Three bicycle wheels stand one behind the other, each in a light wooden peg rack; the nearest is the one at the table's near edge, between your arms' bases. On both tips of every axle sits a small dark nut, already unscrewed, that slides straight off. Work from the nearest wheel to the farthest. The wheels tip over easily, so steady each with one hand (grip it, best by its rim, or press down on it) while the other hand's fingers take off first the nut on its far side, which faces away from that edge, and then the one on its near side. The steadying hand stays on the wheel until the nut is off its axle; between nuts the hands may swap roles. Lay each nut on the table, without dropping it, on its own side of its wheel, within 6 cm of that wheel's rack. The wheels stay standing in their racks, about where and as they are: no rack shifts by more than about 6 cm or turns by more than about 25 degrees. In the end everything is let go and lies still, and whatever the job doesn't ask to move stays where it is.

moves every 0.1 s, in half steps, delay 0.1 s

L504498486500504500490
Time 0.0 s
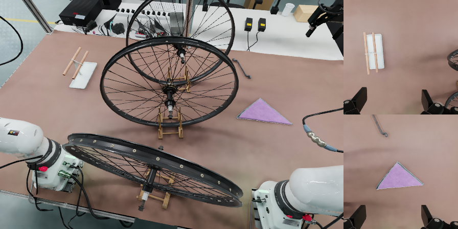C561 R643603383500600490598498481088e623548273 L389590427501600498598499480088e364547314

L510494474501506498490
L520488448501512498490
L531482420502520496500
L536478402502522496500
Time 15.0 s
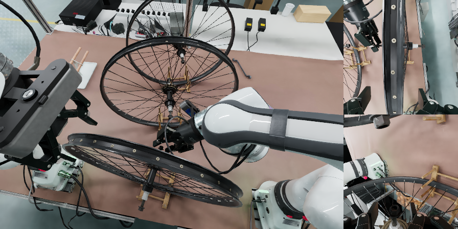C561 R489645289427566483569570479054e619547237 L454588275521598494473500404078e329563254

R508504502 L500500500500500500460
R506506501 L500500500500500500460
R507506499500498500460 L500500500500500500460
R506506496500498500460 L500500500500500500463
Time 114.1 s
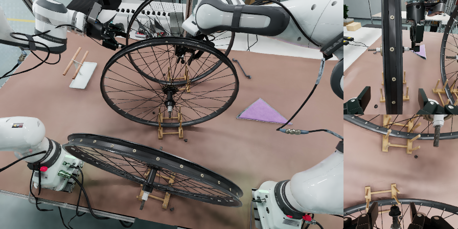C561 R514645398470595495405470490054e608568307 L451629414590544500500498400079e366546309

hold
hold
hold
hold
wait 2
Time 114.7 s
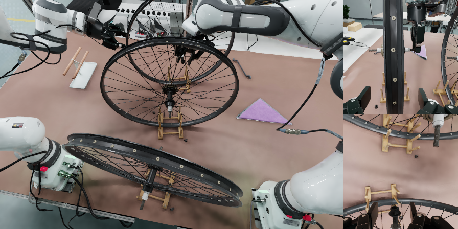C561 R514645398470595495405470490054e608568307 L451629415590544500501498400079e366546309

hold
hold
hold
hold
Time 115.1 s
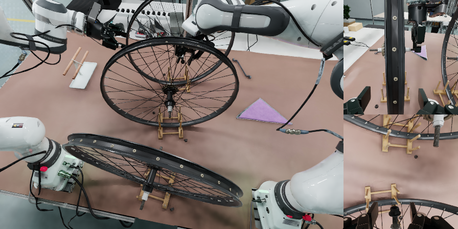C561 R514645398470595495405470490054e608568307 L451629415590544500501498400079e366546309

hold
L500500500500500500460
L498500499500500500460
L498500499500500500460
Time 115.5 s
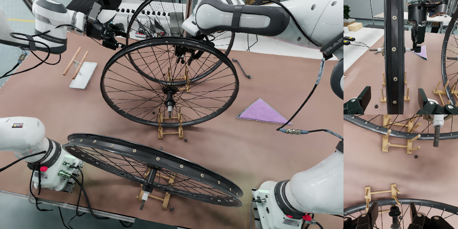C561 R514645398470595495405470490054e608568307 L451629415590544500501498400062e366546309

L500500500500500500460
L501500498500500500460
L501500498500500500463
L500500500500500500471
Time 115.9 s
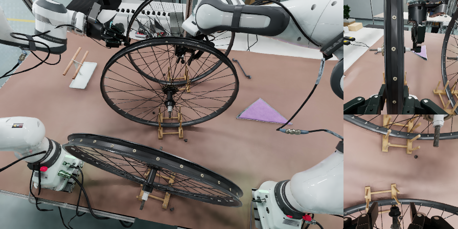C561 R514645398470595495405470490054e608568307 L451629415590544500502497400030e366546309

L500500500500500500471
L500500500500500500471
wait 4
R500500500500500500460
R500500500500500500460
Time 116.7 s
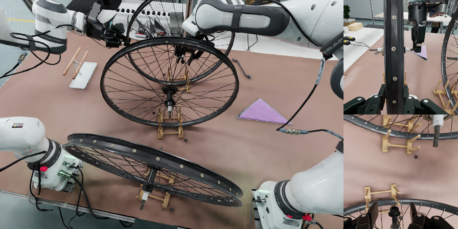C561 R514645398470595495405470490053e608568307 L451629415590544500502497400030e366546309

R500500500500500500460
R500500500500500500465
R500500500500500500481
R500500500500500500481
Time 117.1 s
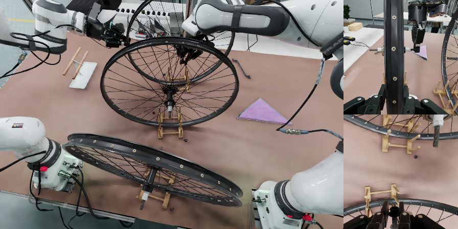C561 R514645398470595495405470490019e608567307 L451629415590544500502497400030e366546309

R500500500500500500481
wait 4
R503500484
R504500469
R505500461
R506500454
R506500454
R506500459
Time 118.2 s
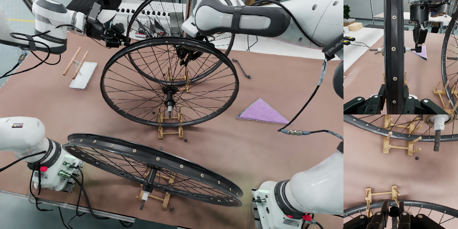C561 R514645394472596495405472488019e608566305 L451629415590544500502497400030e366546309

R506496468e525478476
R507494472499502506490e526480482
R508486479499502506490
R512482484
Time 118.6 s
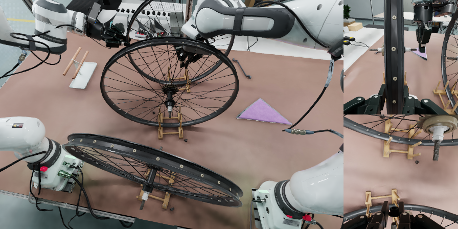C561 R514644391471596494405471488019e609565304 L451629415590544500502497400030e366546309

R518476486498508504490
R520470485496512505490
R530478479488522507490
R536486471480530510490
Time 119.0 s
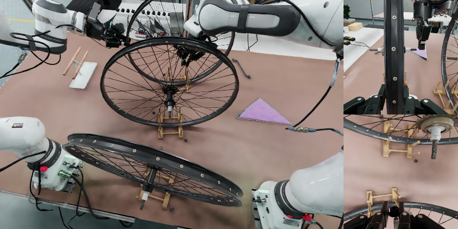C561 R516641393469595495405469493019e611564303 L451629415590544500502497400030e366546309

R544502468472538513490
R548514465469544514490e538476471
R548524465467546513490
R545528466469548514490
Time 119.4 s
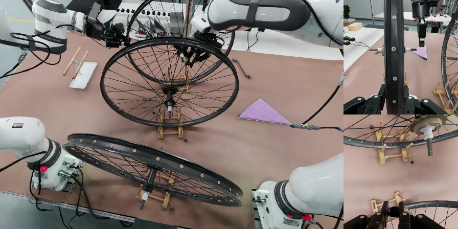C561 R523643390463592488408465516019e615562301 L451629415590544500502497400030e366546309

R541534469471548515490
R538538471473550516490
R537546473473550516490
R536552475473550516490
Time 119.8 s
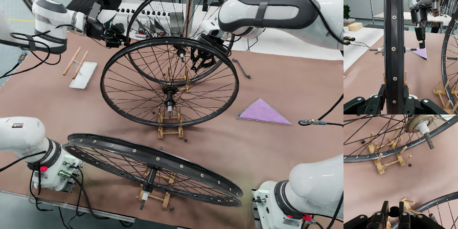C561 R528649388453587483417463542019e620561300 L451629415590544500502497400030e366546309

R534562479473552516490
R533568482473552516490
R529576485473552516490
R527582490474552517490
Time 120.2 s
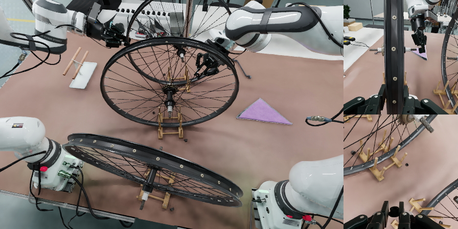C561 R533659386443581483432466565019e623561300 L451629415590544500502497400030e366546309

R520588500474550517490
R514592507475550519490
R508594515475550519490
R505596522474550521490
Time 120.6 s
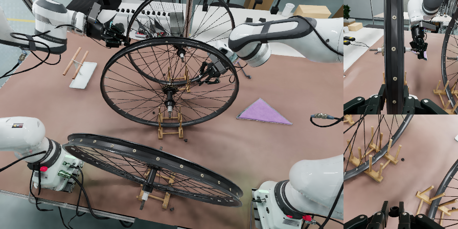C561 R537672387435575488451471582019e627564303 L451629415590544500502497400030e366546309

R504594529474552521490
R503592535474552523490
R500590538474552523490
R497590539472554522490
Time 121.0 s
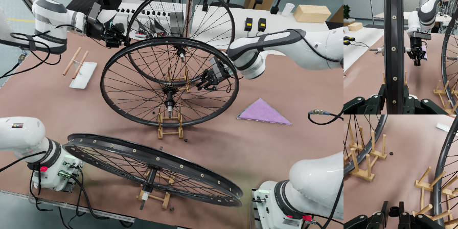C561 R538686391427568496474478594019e631571310 L451629415590544500502497400030e366546309

R491588538473552520490
R486582535473550520490
R484558530479538517490
R478546527482532514490
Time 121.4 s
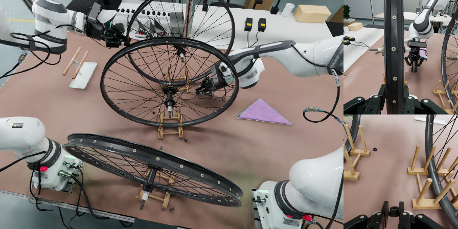C561 R538700394422563504496490599019e635581317 L451629415590544500502497400030e366546309

R474536523485528513490
R473530520487524509490
R474528517489522508490
R477524516490520506490
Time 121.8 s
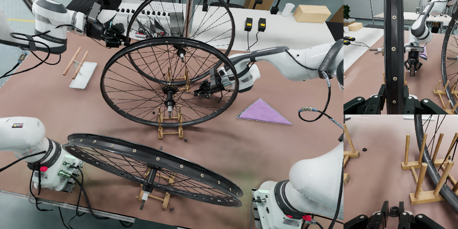C561 R536706396420560507506496600019e637588322 L451629415590544500502497400030e366546309

R481520513492518507490
R483516512492516507490
R484514510495514506490
R484514510496512505490
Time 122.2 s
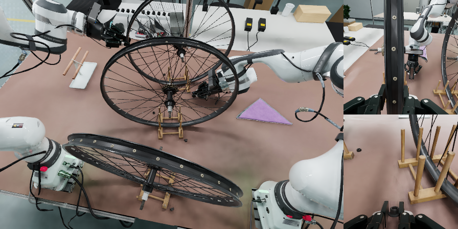C561 R534709397420559508510499600019e636591324 L451629415590544500502497400030e366546309

R485512508498510504490
R485508508498508504490
R489504508498508504490
R492500507499508502490
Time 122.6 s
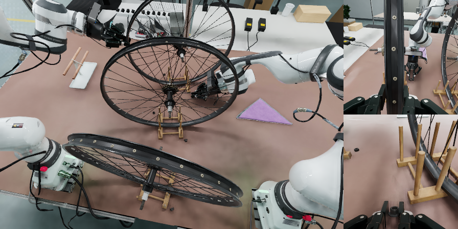C561 R533711397420559509511500599019e636593325 L451629415590544500502497400030e366546309

R495500506499508502490
R496500505499508502490
R496500505499508502490
R496500505499508502490
R496500503499508502490
R496498503499508502490
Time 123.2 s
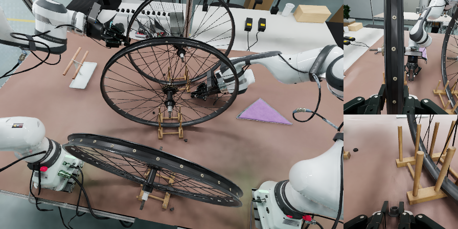C561 R533711398420559510512500599019e636594325 L451629415590544500502497400030e366546309

R495498502
R496498500
R496498500
hold
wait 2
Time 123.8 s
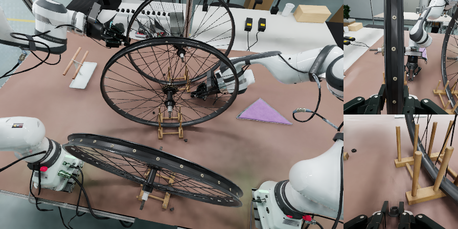C561 R532711398420559510513500599019e636594325 L451629415590544500502497400030e366546309

hold
hold
hold
R504500497
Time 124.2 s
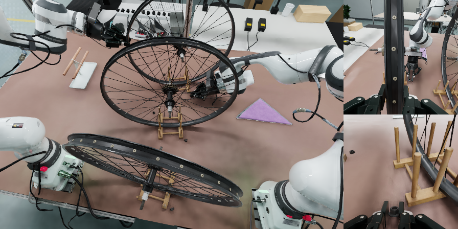C561 R531711398420559512514500599019e636594325 L451629415590544500502497400030e366546309

R504498497
R504498497
R504498497
R504498497
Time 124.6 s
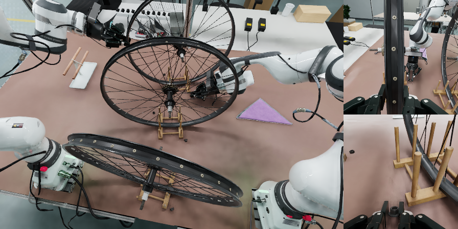C561 R532711398420558512515500599019e636595325 L451629415590544500502497400030e366546309

R504498497499498502525 L500500500500500500540
R502498496499498502525 L500500500500500500540
R502500496499498502525 L500500500500500500540
R500498496500498500515 L500500500500500500540
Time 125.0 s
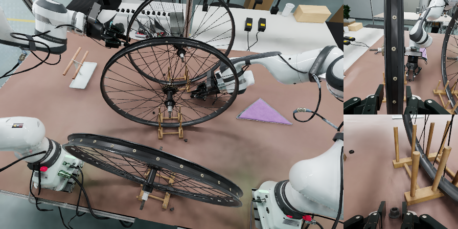C561 R532711398420558512515500599042e637595325 L451629415590544500502497400051e366546309

R498498495 L500500500500500500527
R498498495 L500500500500500500514
R498500495
R500500496
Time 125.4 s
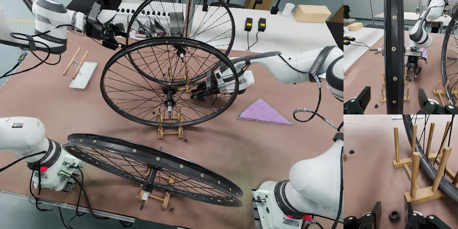C561 R532711398419558512515500599044e637595325 L451629415590544500502497400079e366546309

R500500496
R500500496
R500500496
R500500496
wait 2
R522478495 L476488500
R545458493 L452476499
R560446491 L437468497
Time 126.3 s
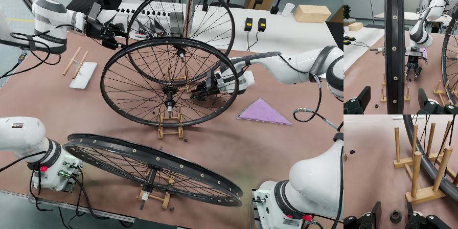C561 R533710398419558512515500599044e638593324 L449629416590544501503497400079e366546309

R574432484 L429462491
R575430478 L432464485
R567434474497496496500 L439470480500506504500
R552448474498496495500 L452478475499506506500
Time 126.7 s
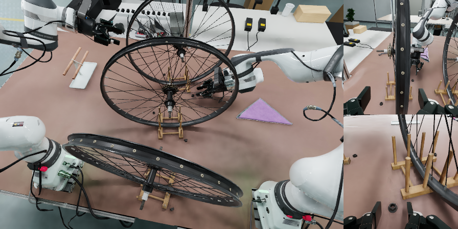C561 R542702399418556513516499599044e643588320 L441624418591542503504498400079e365546307

R542456476496496494500 L457482475497506505500
R534464479496496494500 L461484475497506505500
R529468481495498496500 L463486476497506505500
R527470484495498496500 L465488477497504505500
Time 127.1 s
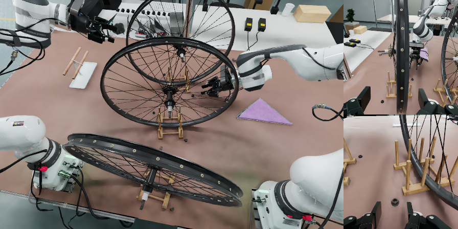C561 R547697397418556513514498599044e645583316 L436622417591542502503498400079e364546305

R525470485495498496500 L466488477497504505500
R524472487495500496500 L469490476497504505500
R522472486495500496500 L470490475497506505500
R522472486493500497500 L470490475497506505500
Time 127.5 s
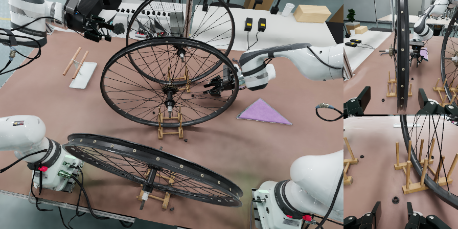C561 R550696397418556513515498599044e646580314 L434620417591542503504498400079e364545304

R519474487493498497500 L474492476497506505500
R516478490495498497500 L478494476497504505500
R511482490495498496500 L483496479497504505500
R510486489495500496500 L486498478497506505500
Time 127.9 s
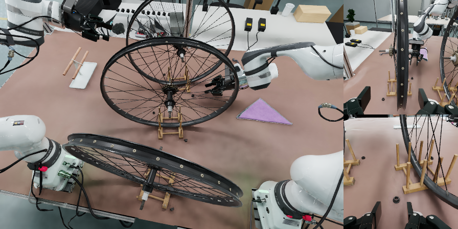C561 R551694396418556513514498599044e646579313 L432620417591542503504498400079e364545304

R510486489495498496500 L486498478497506505500
R509486491495500496500 L486498478497506505500
R511486492495500496500 L486498478498504504500
R510486494495500496500 L486498478498504504500
R508484493495500496500 L486498478498504504500
R508484493495500496500 L486498478498504504500
R508484493495500496500 L485496480498504504500
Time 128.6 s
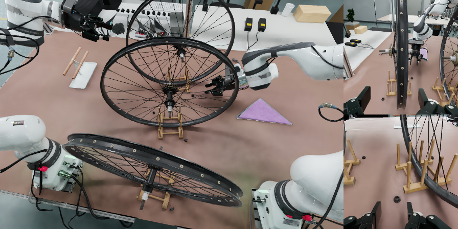C561 R551694396418556513514499599044e646579312 L432620417591542502503498400079e364545304

R510484494495500496500 L487498481500504504500
R510486494495500496500 L492498485
R508486493496498494500 L496500489
R508490493 L498500490
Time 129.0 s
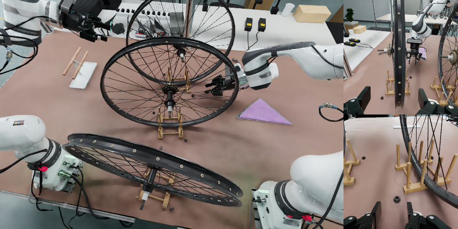C561 R551693396418556513515499599044e646578312 L431619416590543502503498400079e364545302

R508492493 L497502492
R505494494 L497502492
R505494494 L497502492
R505494494 L497502492
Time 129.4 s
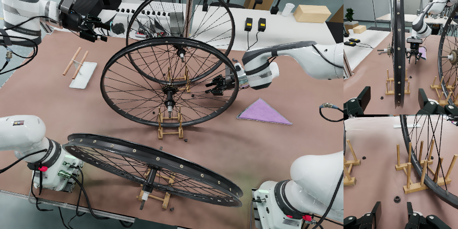C561 R552693396419557513515499599044e646578312 L431619415590543502503498400079e364545302

R505494494 L497502492
R507494494 L499500493
R507494494 L500498496
R506496496
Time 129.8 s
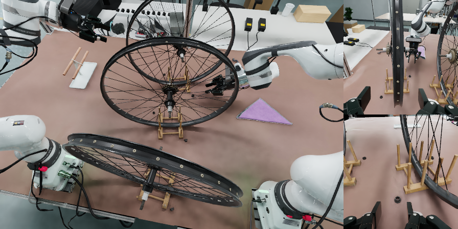C561 R551693395419557512515500599044e646577311 L430620415590544501502498400079e364545302

R506498496
R506500496
R506500496
R506500496
R506500496
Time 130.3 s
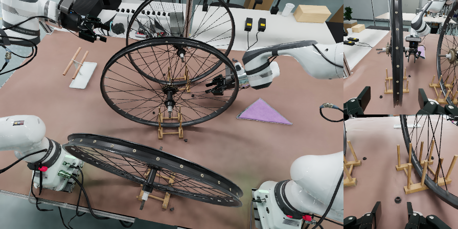C561 R552692395419557512515500599044e645577311 L430619414590544501502498400079e364545302

R504500497
hold
hold
hold
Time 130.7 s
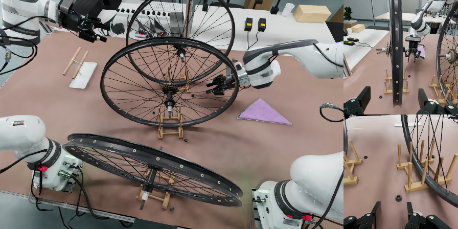C561 R552692395420558511514500599044e644576310 L430619414590544500501498400079e364545302

hold
hold
hold
hold
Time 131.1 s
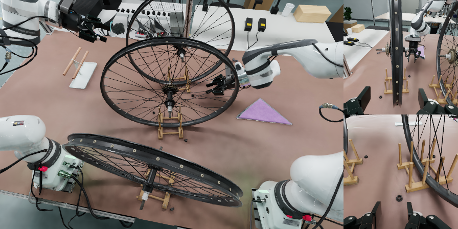C561 R552692395420559511514500599044e644575310 L430619414590544500501498400079e364545302

hold
hold
hold
hold
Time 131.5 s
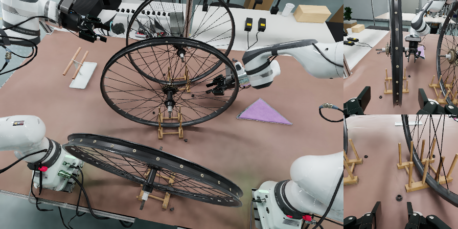C561 R552692395420559511514500599044e644575310 L430619414590544500501498400079e364545302

hold
hold
hold
hold
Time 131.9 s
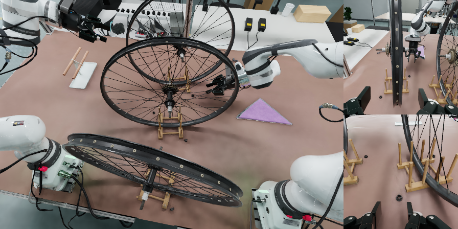C561 R552692395420559511514500599044e644575310 L430619414590544500501498400079e364545302

hold
hold
hold
hold
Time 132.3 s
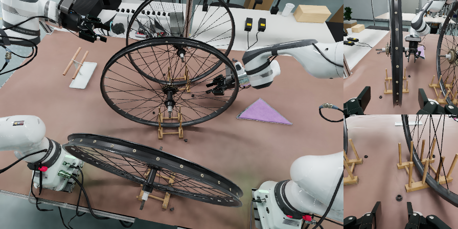C561 R552692395420559511514500599044e644575310 L430619414590544500501498400079e364545302

done
